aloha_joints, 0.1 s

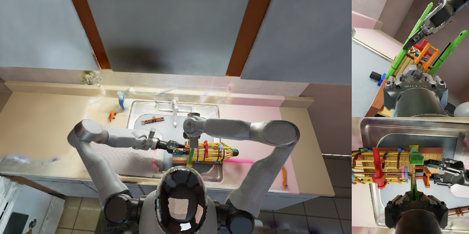R joints -118 -69 86 113 6 12 -59, 426 -50 146, 26 1 -97, -5 100 -1, 19. L joints 147 50 -60 -98 -111 -21 49, 373 -32 89, -8 -97 -21, -85 -4 53, 51. Camera -95 11 1228, 52 3 -85, 6 -100 1
[2.557, 0.867, -1.046, -1.704, -1.944, -0.360, 0.860, 0.50, -2.058, -1.198, 1.506, 1.968, 0.099, 0.202, -1.029, 0.19]

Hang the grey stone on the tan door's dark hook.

[2.567, 0.867, -1.049, -1.697, -1.944, -0.367, 0.867, 0.67, -2.058, -1.198, 1.506, 1.968, 0.099, 0.202, -1.029, 0.00]
